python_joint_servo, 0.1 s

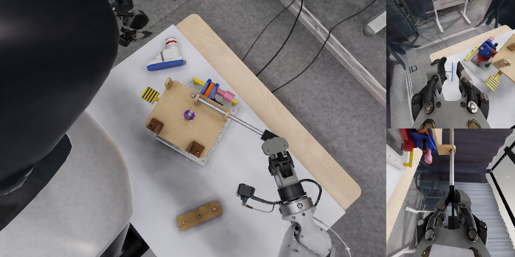R joints -56 -42 29 -65 -122 41 -51, 420 -155 234, 37 93 4, -8 -1 100, 11. L joints 8 -11 42 -118 15 21 25, 374 269 250, 80 -37 -47, -42 -91 0, 22. Camera 142 -192 1115, 17 20 -96, 76 -65 0
right.servo_j([-0.977, -0.732, 0.498, -1.133, -2.124, 0.713, -0.882])
right.gripper.move(0.011)
left.servo_j([0.142, -0.196, 0.731, -2.055, 0.262, 0.367, 0.444])
left.gripper.move(0.022)

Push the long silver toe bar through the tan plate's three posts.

right.servo_j([-1.006, -0.743, 0.535, -1.151, -2.155, 0.698, -0.871])
right.gripper.move(0.000)
left.gripper.move(0.023)
